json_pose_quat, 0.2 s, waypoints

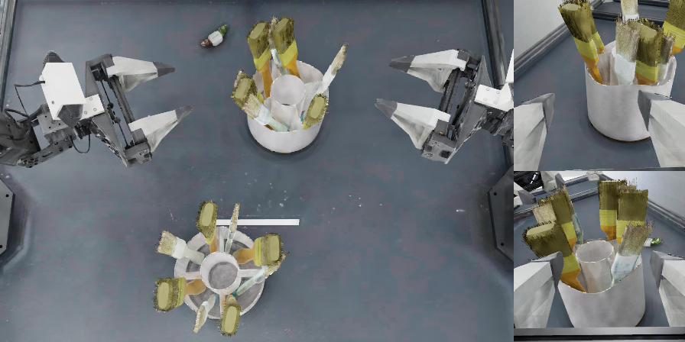R 152 -186 192, 38 92 -6, 91 -39 -14, 62. L 157 112 156, 40 -91 -11, -91 -41 0, 61. Camera -148 -4 822, 28 0 -96, -1 -100 0
{"right": {"position": [0.152, -0.186, 0.192], "rotation": [0.419, -0.633, -0.360, -0.542], "gripper": 0.062}, "left": {"position": [0.157, 0.112, 0.156], "rotation": [0.362, 0.625, -0.408, 0.558], "gripper": 0.061}}

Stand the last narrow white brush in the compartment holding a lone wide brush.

{"done": true}
